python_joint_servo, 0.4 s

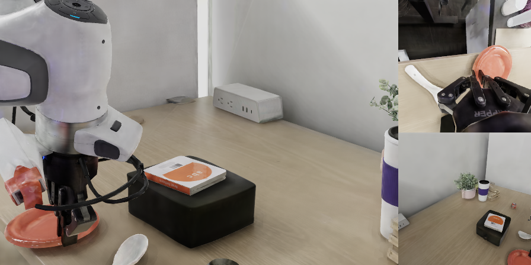R joints 12 16 9 -148 55 165 -29, 413 158 24, 2 29 -96, 9 95 29, 16. Camera 103 -537 426, 59 74 -32, 78 -62 0
arm.servo_j([0.209, 0.273, 0.156, -2.576, 0.965, 2.873, -0.499])
arm.gripper.move(0.016)

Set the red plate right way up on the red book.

arm.servo_j([0.214, -0.008, 0.097, -2.650, 0.664, 2.685, -0.203])
arm.gripper.move(0.000)
